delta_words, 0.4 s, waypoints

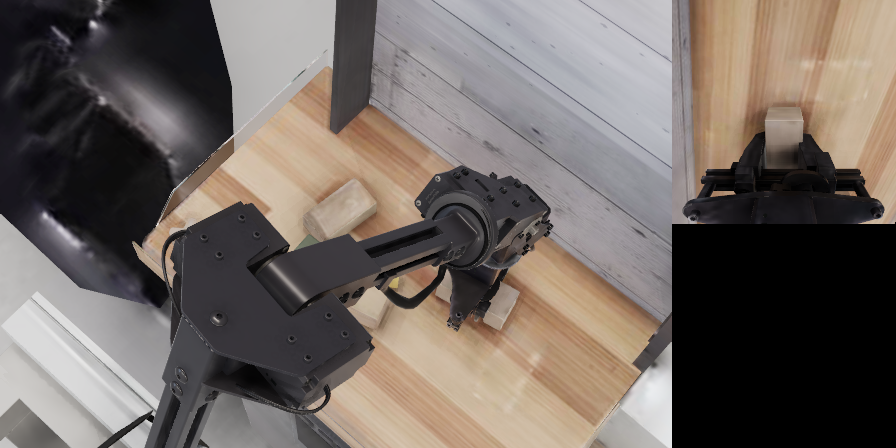R 116 852 315, 1 100 0, -52 1 -85, 28. Camera 877, 0 92 40, 100 0 0

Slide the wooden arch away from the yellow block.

R right 3 down 1 near 2 tipaway 0 close 28
